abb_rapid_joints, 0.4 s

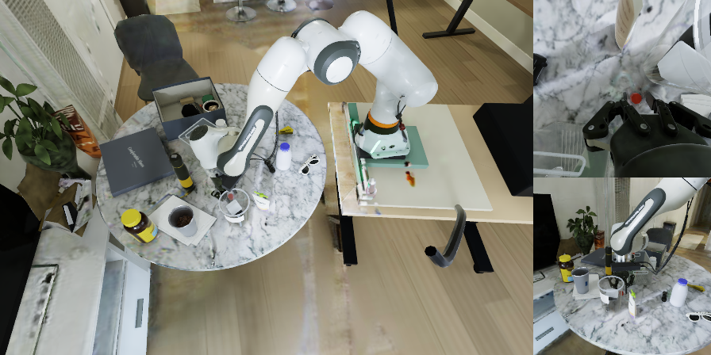R joints 17 51 4 -93 10 136 40, 577 253 19, -21 12 -97, 48 88 0, 48. Camera 397 767 967, 3 -54 -84, -100 -6 0
MoveAbsJ [16.9,51.2,4.2,-93.2,10.2,136.4,40.2], vmax, fine, tool0;
g_MoveTo 47.5;

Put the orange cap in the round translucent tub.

MoveAbsJ [16.9,51.3,4.2,-93.2,10.2,136.4,40.2], vmax, fine, tool0;
g_MoveTo 7.3;
